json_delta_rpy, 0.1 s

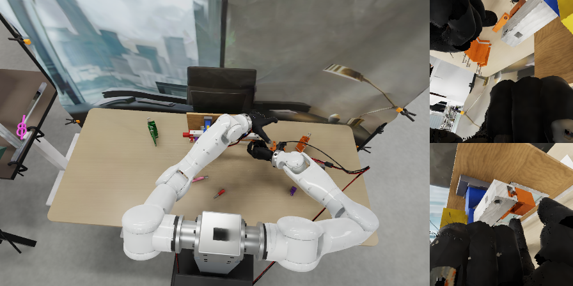R 509 -164 181, 85 -3 -53, -6 -100 -4, 32, tips -26 -130 205, -20 -167 199, -21 -125 110, -6 -125 109, 8 -117 98. L 513 -187 273, -26 -56 -79, 93 -35 -6, 93, tips -69 79 201, -51 214 202, -19 123 108, -9 124 93, 8 116 92. Camera -135 20 1262, 50 2 -86, 7 -100 2

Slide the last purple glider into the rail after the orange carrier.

{"right": {"position": {"x": -7.6, "y": -4.5, "z": 0.1}, "rotation": {"roll": -1.5, "pitch": 2.0, "yaw": -4.8}, "grip": 0.36}, "left": {"grip": 1.00}}
